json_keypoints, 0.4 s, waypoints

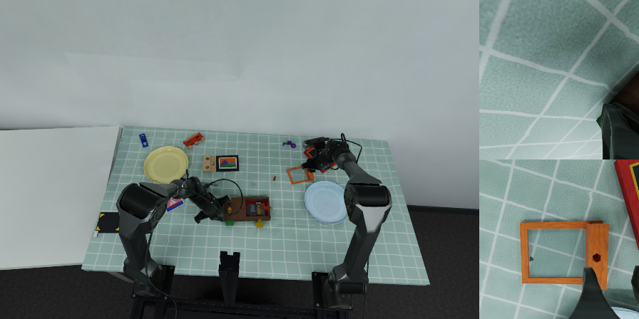R 441 -261 60, 24 8 -97, 30 -95 0, 33. L 221 92 20, -12 -45 -89, 52 -79 33, 0. Camera -141 30 1025, 53 1 -85, 6 -100 3
{"right": {"points": [412.2, -269.8, 176.0, 433.4, -235.2, 60.0, 449.4, -286.0, 60.0]}, "left": {"points": [234.7, 145.2, 126.3, 225.9, 83.8, 23.0, 215.5, 99.6, 16.5]}}

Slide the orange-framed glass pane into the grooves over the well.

{"right": {"points": [411.9, -269.8, 175.9, 433.3, -235.3, 59.9, 449.2, -285.9, 59.9]}, "left": {"points": [237.7, 147.5, 127.1, 230.7, 85.8, 23.9, 220.4, 101.6, 17.1]}}
